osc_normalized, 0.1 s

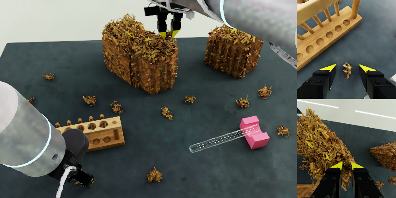R 793 -26 172, 12 3 -99, 19 -98 0, 16. L 419 210 18, 21 -13 -97, -49 -87 1, 51. Camera 90 17 692, 66 2 -75, 0 -100 -3

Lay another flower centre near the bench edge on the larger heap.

[0.001, 0.000, 0.002, 0.000, 0.000, 0.000, 0.28, 0.003, -0.003, 0.003, 0.000, 0.000, 0.000, 0.79]
